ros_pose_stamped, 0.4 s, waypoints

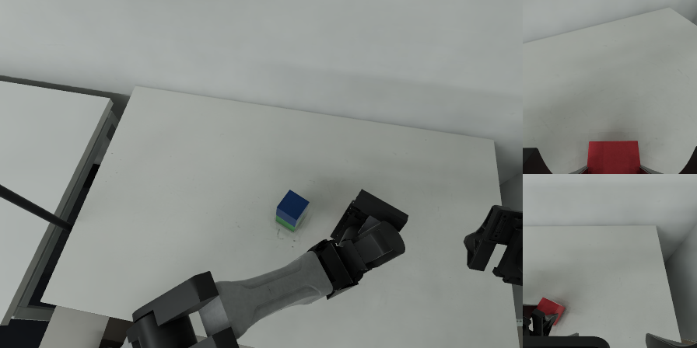R 336 -300 234, 73 0 -68, 1 -100 0, 74. L 384 -133 39, 74 -31 -60, -38 -92 0, 45. Camera 144 34 767, 42 9 -90, 20 -98 -1
right_pose: {position: {x: 0.3362, y: -0.3003, z: 0.2343}, orientation: {x: 0.917, y: 0.005, z: 0.400, w: 0.000}}
right_gripper: {position: 0.0735}
left_pose: {position: {x: 0.3844, y: -0.1332, z: 0.0389}, orientation: {x: 0.876, y: -0.172, z: 0.441, w: 0.089}}
left_gripper: {position: 0.0448}

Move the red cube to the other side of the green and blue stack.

right_pose: {position: {x: 0.3364, y: -0.3005, z: 0.2343}, orientation: {x: 0.917, y: 0.004, z: 0.399, w: 0.001}}
right_gripper: {position: 0.0733}
left_pose: {position: {x: 0.3868, y: -0.1264, z: 0.0338}, orientation: {x: 0.878, y: -0.174, z: 0.438, w: 0.082}}
left_gripper: {position: 0.0000}
